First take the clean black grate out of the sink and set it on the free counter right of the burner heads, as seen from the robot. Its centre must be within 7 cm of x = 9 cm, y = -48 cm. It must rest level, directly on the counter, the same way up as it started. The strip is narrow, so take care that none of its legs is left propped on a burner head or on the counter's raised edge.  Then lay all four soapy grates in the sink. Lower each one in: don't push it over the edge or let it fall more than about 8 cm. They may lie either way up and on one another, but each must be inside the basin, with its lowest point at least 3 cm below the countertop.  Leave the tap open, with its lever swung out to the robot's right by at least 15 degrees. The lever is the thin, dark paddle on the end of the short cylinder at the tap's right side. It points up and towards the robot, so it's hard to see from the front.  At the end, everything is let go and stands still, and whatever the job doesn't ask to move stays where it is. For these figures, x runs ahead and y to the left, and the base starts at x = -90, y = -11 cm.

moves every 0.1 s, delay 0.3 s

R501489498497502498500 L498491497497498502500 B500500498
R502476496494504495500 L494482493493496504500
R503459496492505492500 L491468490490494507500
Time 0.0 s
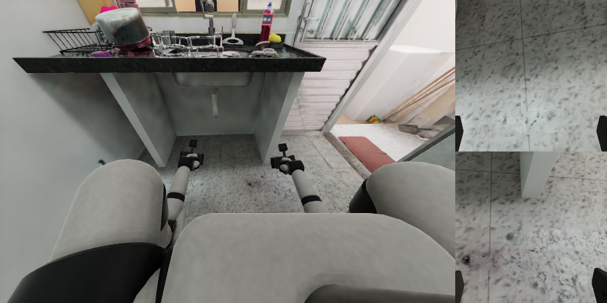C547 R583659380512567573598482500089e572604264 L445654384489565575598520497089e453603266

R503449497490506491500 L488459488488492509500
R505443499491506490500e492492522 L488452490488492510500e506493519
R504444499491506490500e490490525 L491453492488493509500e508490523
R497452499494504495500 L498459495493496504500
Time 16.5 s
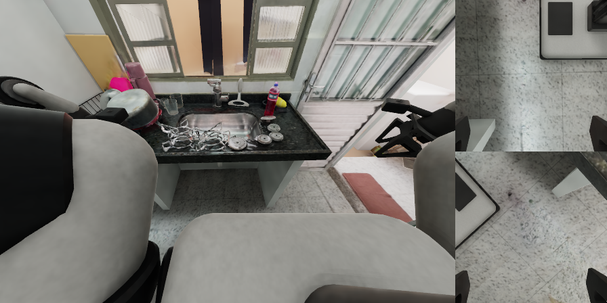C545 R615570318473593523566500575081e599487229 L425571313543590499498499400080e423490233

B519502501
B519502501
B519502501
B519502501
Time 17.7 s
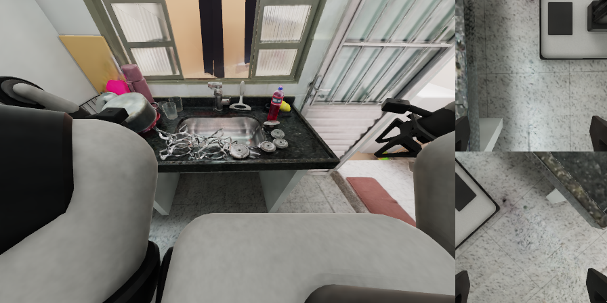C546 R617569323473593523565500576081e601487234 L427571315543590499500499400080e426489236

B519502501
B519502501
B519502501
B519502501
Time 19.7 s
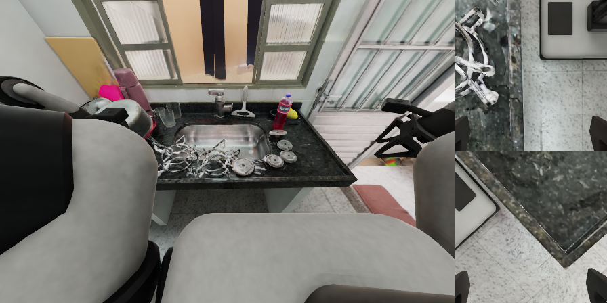C546 R616570321473593523565500576081e600488233 L427572315543590499499499400080e425490236

B519502501
B519502501
B519502501
B519502501
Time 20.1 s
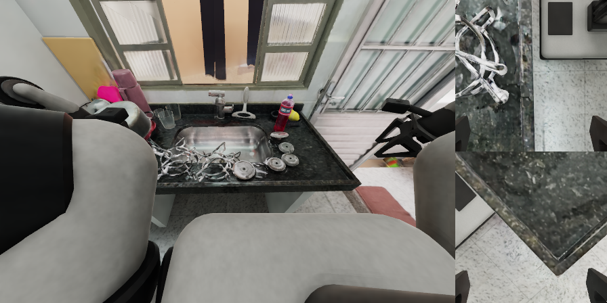C546 R615567319473593523565500576081e599485231 L426569313543590499499499400080e424487234

B519502501
B519502501
B519502501
B519502501
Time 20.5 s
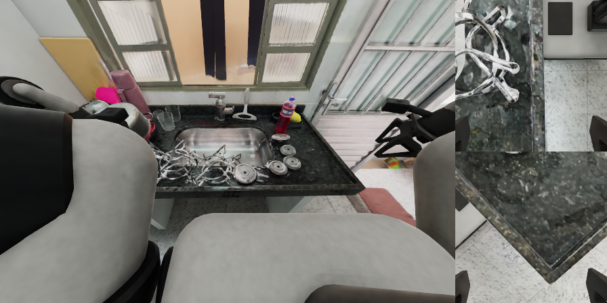C546 R616570321473593523565500576081e601487233 L427571314543590499499499400080e425490235

B519502501
B519502501
B519502501
B519502501
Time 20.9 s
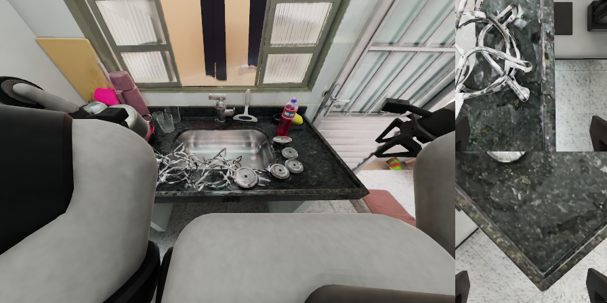C546 R618569316473593523565500576081e602486228 L428570309543590499499499400080e427489230

B519502501
B519502500
B519502501
B519502501
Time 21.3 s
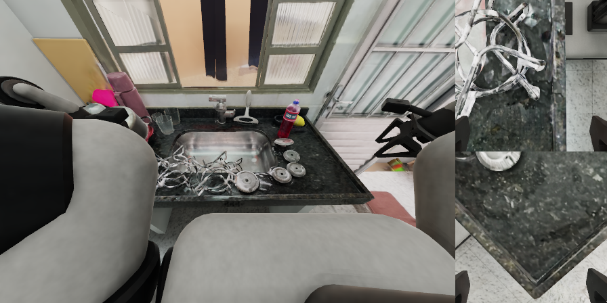C547 R616571321473593523565500576081e600488232 L427572314543590499500499400080e425491235

B519502501
B519502501
B519502501
B519502501
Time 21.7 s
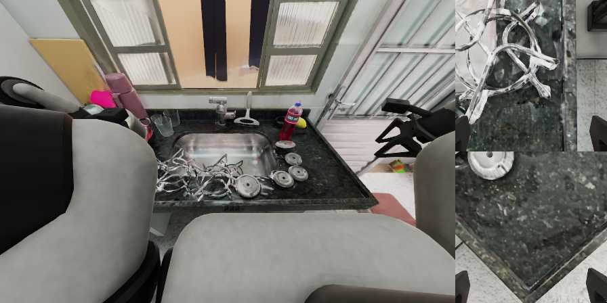C547 R618570320473593523564500577081e604488232 L429571311543590500501499400080e428490232

B519502501
B514502500
B509502500
hold
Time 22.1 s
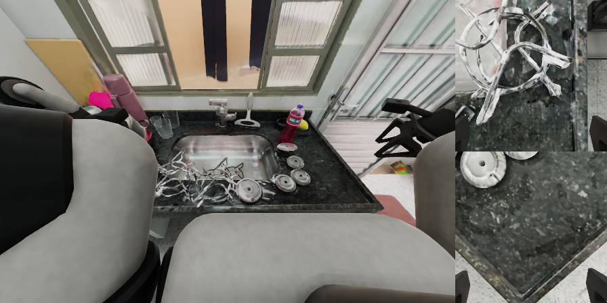C547 R615567319473593523565500576081e600484230 L426568311543590499500499400080e424487231

hold
hold
hold
R489502503498500500500
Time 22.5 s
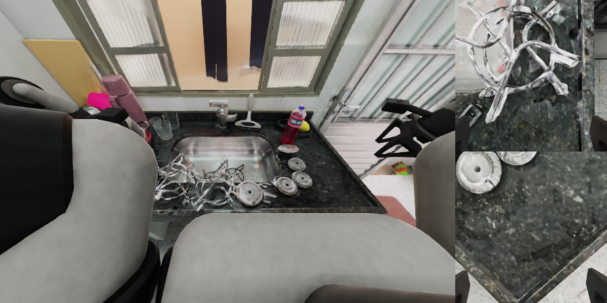C546 R615568319473593523566500575081e599485231 L426569315543590499498499400080e423488236

R478504507497502500500
R466507510496502500500
R463511510496502500500
R463511510496502500500
R476507506497501501500
R476507506497502501500
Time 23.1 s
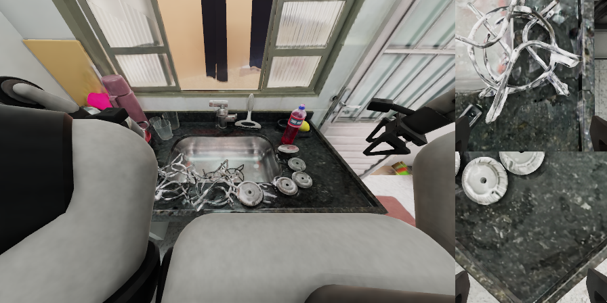C546 R606569322475595520569503572081e601487233 L426569315543590499498499400080e423488236

R471508508496503500500
R460510511496502500500
R472510505497501501500e518523517
R473509505497501501500e518529520
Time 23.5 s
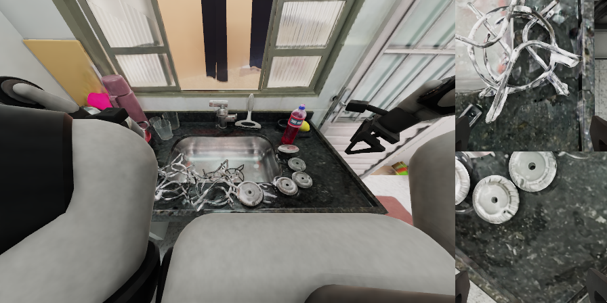C546 R596571326477596517572506569081e606491238 L426569315543590499498499400080e423488236

R470507509497502499500
R461504516498501500500
R472507507497501501500
R472510507496501502500
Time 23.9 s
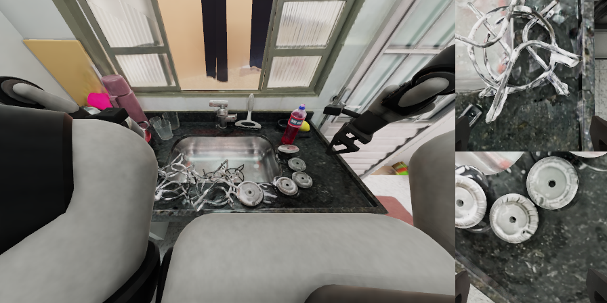C546 R585575329478597513575508565081e613503247 L426569315543590499498499400080e423488236

R473508511496503500500
R460508514497502501500
R471503509e490508525
R475500511499500501500e486492520
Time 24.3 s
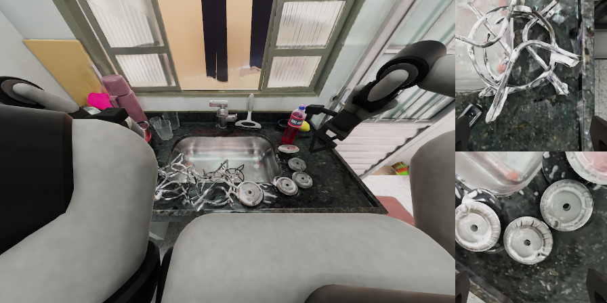C546 R575579333479597508578512562081e616518260 L426569315543590499498499400080e423488236

R474499516499503500500
R465502519499503500500
R473501511
R476500514500502500500e482485517
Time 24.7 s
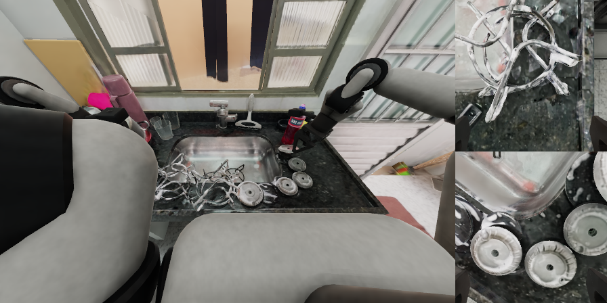C546 R564583336479598504580515558081e612524272 L426569315543590499498499400080e423488236

R474505515498504500500e476482521
R467506517498503500500
R474499513
R477505510499501500500
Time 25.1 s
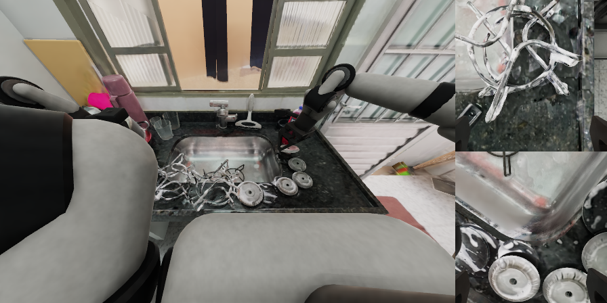C546 R554588340478598499582519553081e605522280 L426569315543590499498499400080e423488236

R476515510496503499500e473490519
R470517513496503499500e467492523
R474505509
R475508508
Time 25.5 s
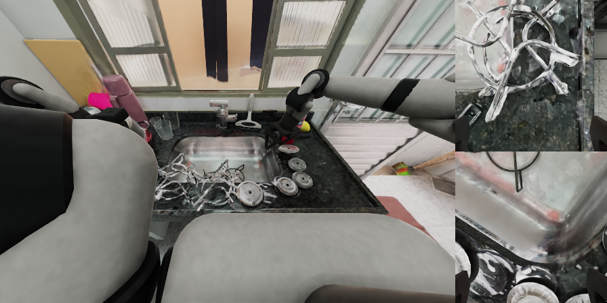C546 R545592345479598497585520549081e597520288 L426569315543590499498499400080e423488236

R477518508500501501500
R473525509e474503515
R481519502e478496510
R482515504
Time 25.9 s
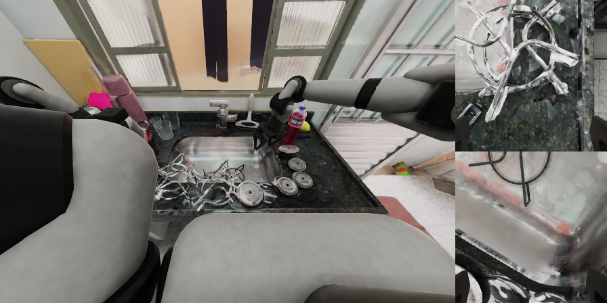C546 R535596350477597497585521548081e588520295 L426569315543590499498499400080e423488236

R479516510
R479528507
R483522501e479503509
R486522502e477500507
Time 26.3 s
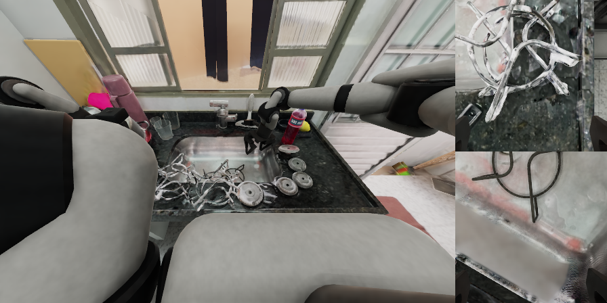C546 R528605352478597496586521547081e580522299 L426569315543590499498499400080e423488236

R483521506
R477526507
R482523499
R484522499e478507505
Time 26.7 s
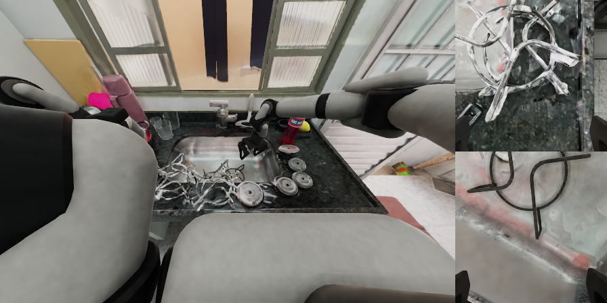C546 R523615354479598497586520547081e573526303 L426569315543590499498499400080e423488236

R484521503e475505505
R484519504
R481515502
R487514500
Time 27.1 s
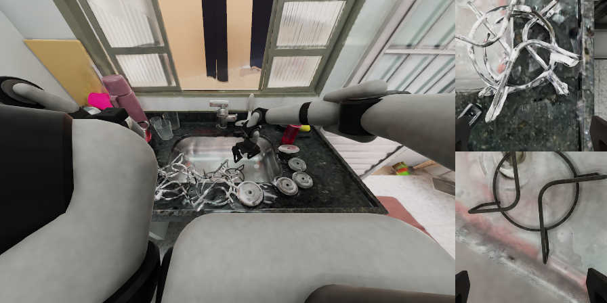C546 R518626355479598496586520547081e565531306 L426569315543590499498499400080e423488236

R491511499
R492508501e487502501
R492507501e486500501
R493506500
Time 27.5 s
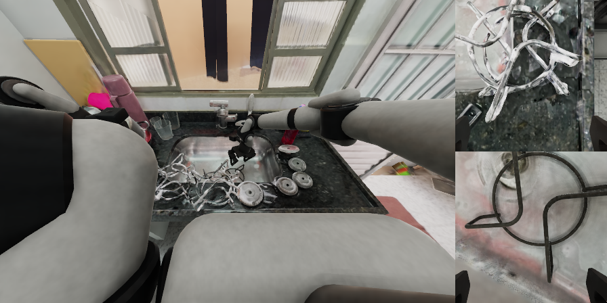C546 R513631356479598496586521547081e559534307 L426569315543590499498499400080e423488236

R492504501
R493505500
R494507499
R494504499
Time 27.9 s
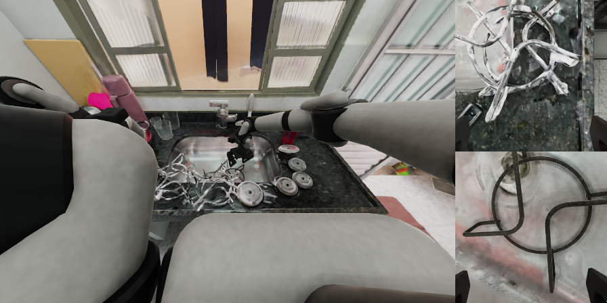C546 R512634357479598496586521548081e556535307 L426569315543590499498499400080e423488236

R495501500
R497499500
R498499499
R498500499
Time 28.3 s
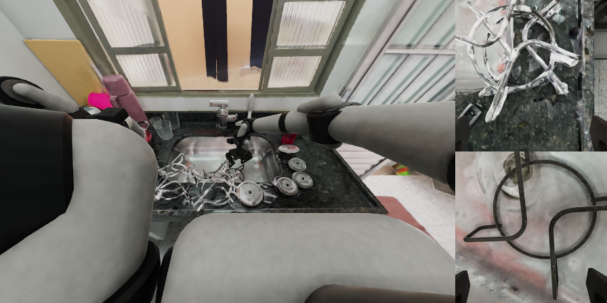C546 R511636357479598496585521548081e554537307 L426569315543590499498499400080e423488236

R498500499e496497500
R498500499
hold
R500497502
R500497501
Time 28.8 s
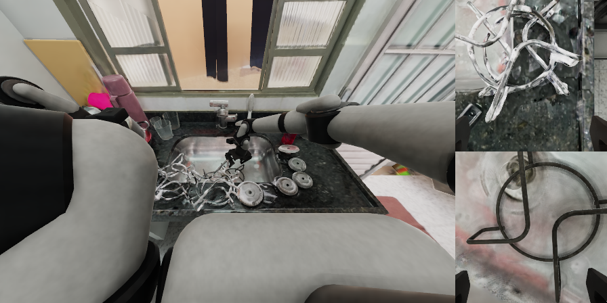C546 R510637356478597495585521548081e554537307 L426569315543590499498499400080e423488236

R500498501
hold
hold
hold
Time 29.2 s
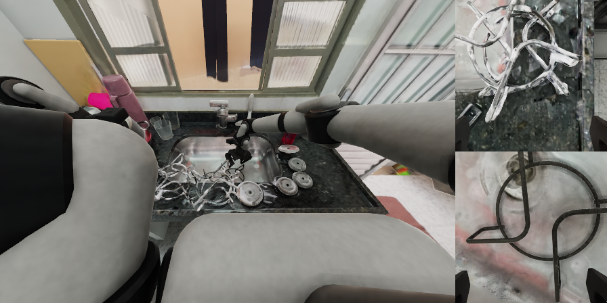C546 R510636357478597496585521548081e553536307 L426569315543590499498499400080e423488236

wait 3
R500508500
R499518499
R498525496
R498527493
R497526495499499500500
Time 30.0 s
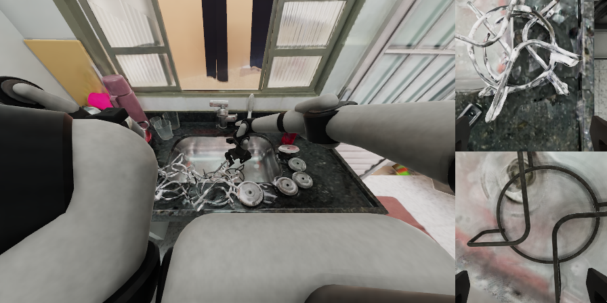C546 R510638358478597497586521547081e552538307 L426569315543590499498499400080e423488236

R498525496
R496524495
R495522495
R495520496
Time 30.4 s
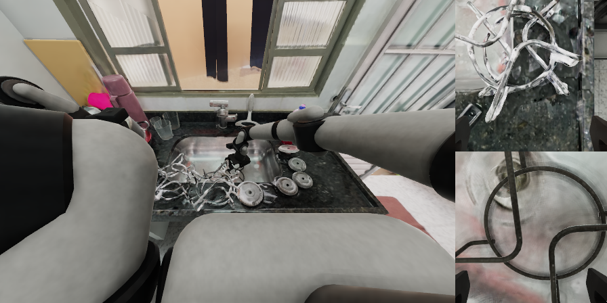C546 R510648357478597496585521547081e548544307 L426569315543590499498499400080e423488236

R495519496
R496516496499499500493
R495513496499499500493
R495509496499500501486
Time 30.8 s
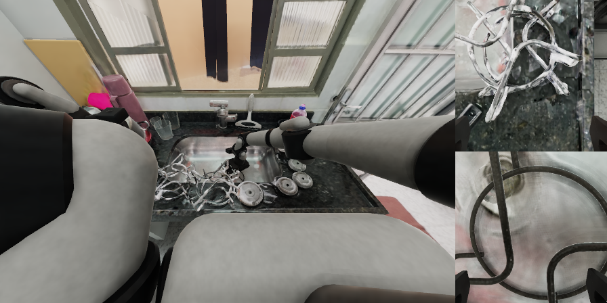C546 R509656356479598496585521548081e543549306 L426569315543590499498499400080e423488236

R496507495499500501490
R498505497499500500460
R500503498500500500460
R499502497500500500460e504501501
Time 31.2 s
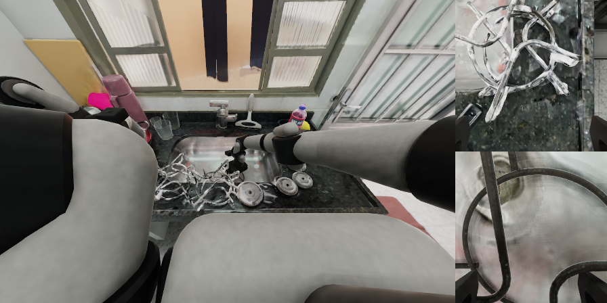C546 R508660356479598495585521548064e538552305 L426569315543590499498499400080e423488236

R498501497499500500460
R501501498499500499460
R502501497499500499460
R501493497
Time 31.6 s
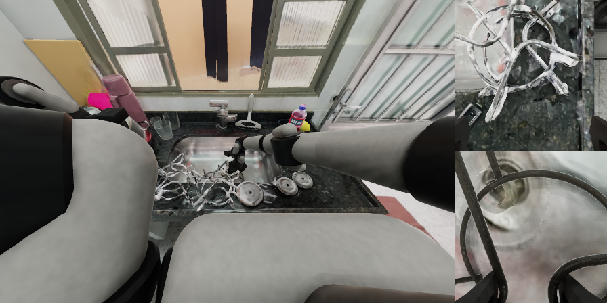C546 R507660356478597496585522548041e538552305 L426569315543590499498499400080e423488236

R501485498
R506478501
R512475507
R511482509
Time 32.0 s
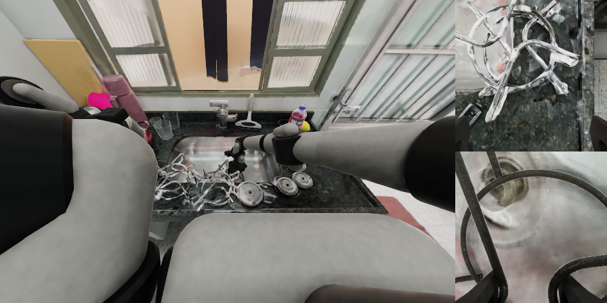C546 R507658355477597494585523548041e540551305 L426569315543590499498499400080e423488236

R509491508
R503497503
R500497502
R500497502
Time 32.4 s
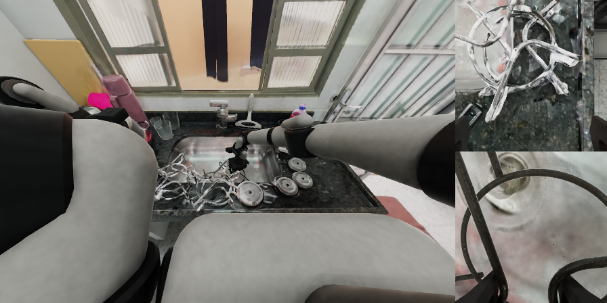C546 R510652356478597494585522548041e545547307 L426569315543590499498499400080e423488236

R501497502e504500501
R501498502e504500501
R499499501
hold
hold
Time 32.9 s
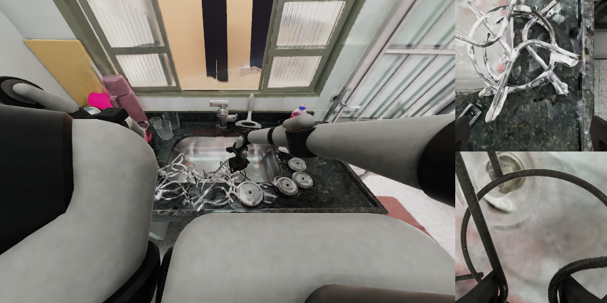C546 R509651357477597495585522548041e546547307 L426569315543590499498499400080e423488236

hold
hold
hold
hold
hold
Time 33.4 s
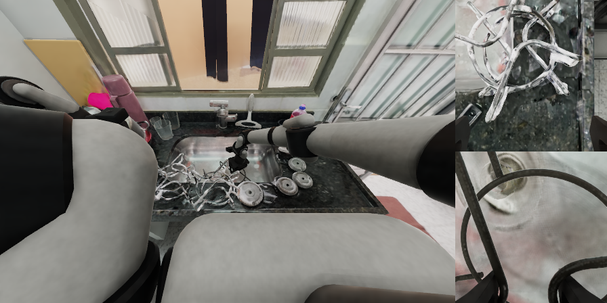C546 R510652356478597494585522548041e546547307 L426569315543590499498499400080e423488236

R510492501
R519484501
R534472505501501500490
R543464508502502499490
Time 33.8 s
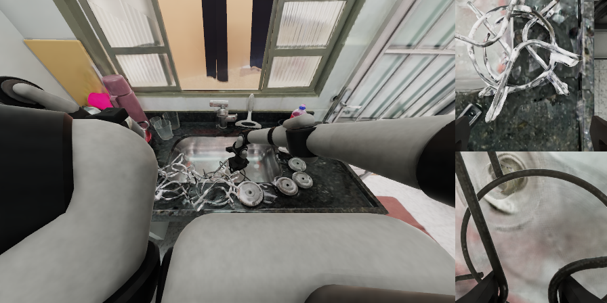C546 R510652356477597494585523548041e549546307 L426569315543590499498499400080e423488236

R543455507502503499490
R536450504501503499490
R524445500
R517443498501502499490e528463488
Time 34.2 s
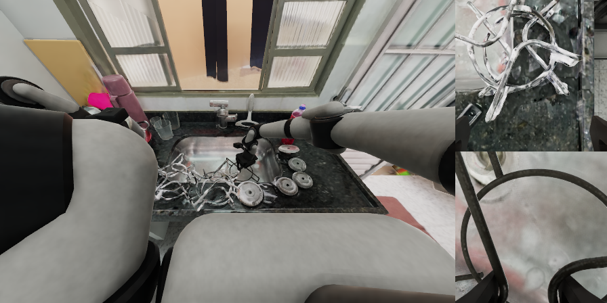C546 R524639356477597495586523546041e561537306 L426569315543590499498499400080e423488236

R510441495e524463486
R508441494501502501490
R517443494502503500490
R521445492502503499490
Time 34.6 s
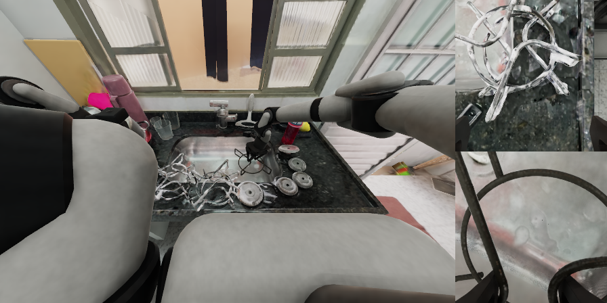C546 R530618354477597494587523544041e572522302 L426569315543590499498499400080e423488236

R528460490
R531473489501502499490
R531481486
R533487485499502501490
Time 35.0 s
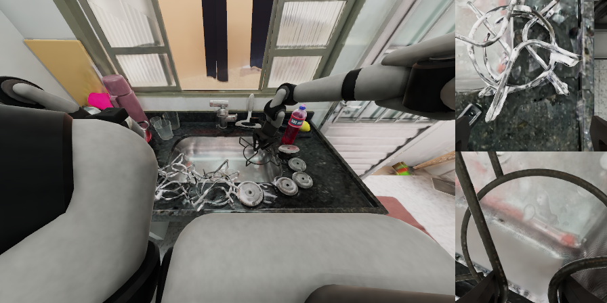C546 R537598351478597497588521542041e579510294 L426569315543590499498499400080e423488236

R533492487
R534495487500502501490
R520497490
R520497491
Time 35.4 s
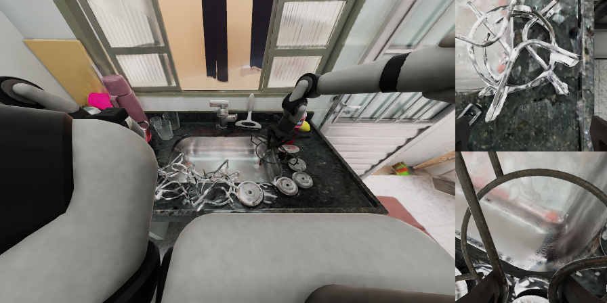C546 R551594346478597497589521540041e586505287 L426569315543590499498499400080e423488236

R525498489500501501490
R532497486
R522497492
R519497491
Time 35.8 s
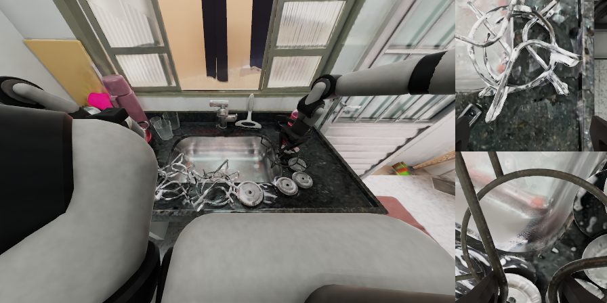C546 R561594342478597497590522539041e592503281 L426569315543590499498499400080e423488236

R523498488500500501490
R533498486500502501490
R522497492
R518498492
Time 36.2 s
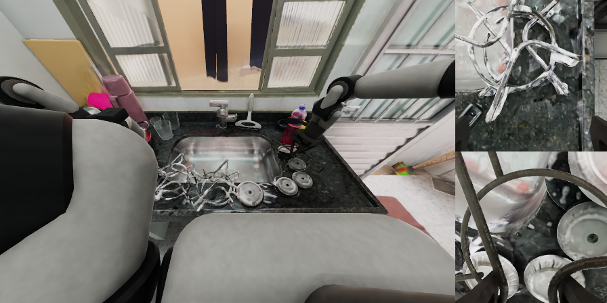C546 R571594338478598497590521538041e596502275 L426569315543590499498499400080e423488236

R522498489501500502490
R532497487501502501490
R522497491
R519497493e509501487
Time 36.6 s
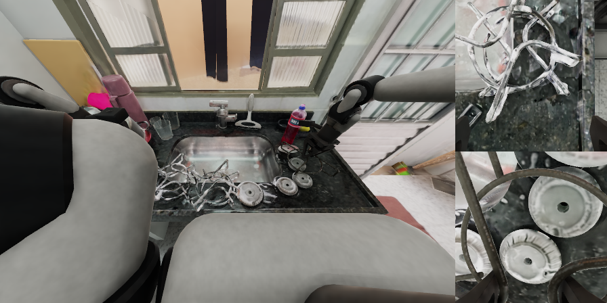C546 R582594334478598498591521536041e599502269 L426569315543590499498499400080e423488236

R524498491501500502490e510501485
R533500486500502501490
R521502488
R519503493
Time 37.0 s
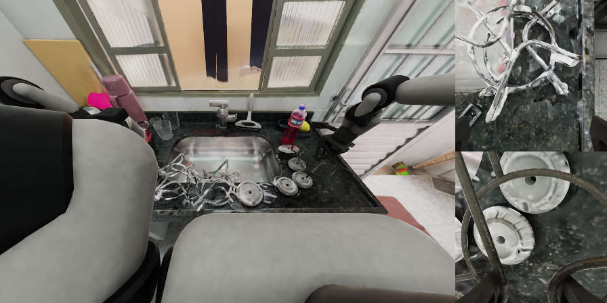C546 R593593331478598500591521535041e602501263 L426569315543590499498499400080e423488236

R525506494501501502490
R533509490
R530519489
R518523494
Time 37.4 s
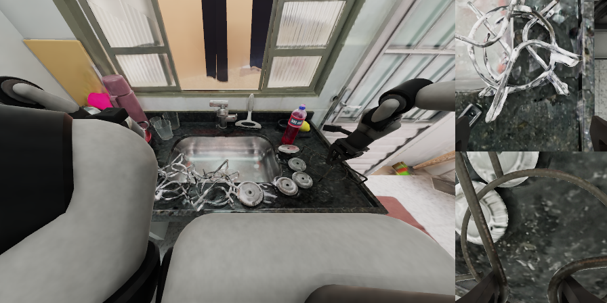C546 R602595327478598500592521534041e604502259 L426569315543590499498499400080e423488236

R510520497
R504517498
R500516500
R499515500
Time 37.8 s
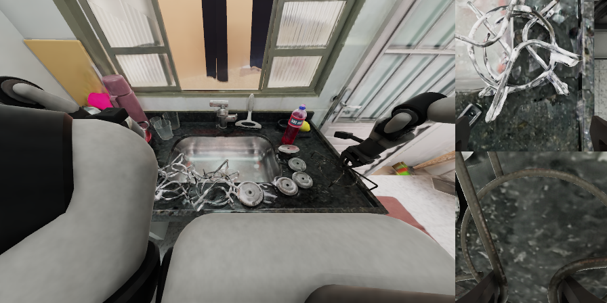C546 R613603324478598500593521531041e606505259 L426569315543590499498499400079e423488236

R499509500
R499506500
R499506501
R499508501
